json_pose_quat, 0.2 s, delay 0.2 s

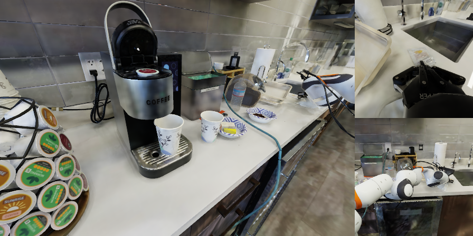R 661 -701 17, 65 -54 -53, -64 -76 -1, 0. Camera 333 618 379, 72 -49 -50, -55 -84 3
{"arm": {"position": [0.661, -0.701, 0.017], "rotation": [0.163, 0.822, -0.302, 0.454], "gripper": 0.000}}

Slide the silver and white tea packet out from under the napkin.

{"arm": {"position": [0.643, -0.713, 0.012], "rotation": [0.163, 0.828, -0.316, 0.434]}}
